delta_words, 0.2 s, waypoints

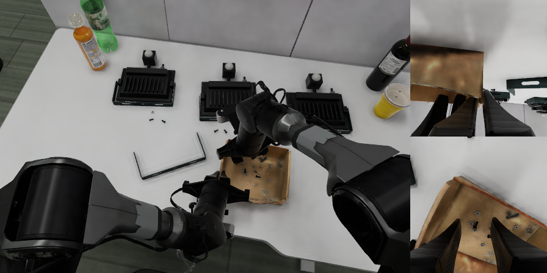R 97 654 279, 0 100 2, 95 0 30, 36. L 36 655 225, 18 68 71, -98 8 17, 6. Camera 705, 0 89 45, 100 0 0

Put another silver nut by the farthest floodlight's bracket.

R right 3 down 4 near 3 tipnear 1 cw 1 open 1 L right 0 tipaway 0 close 3
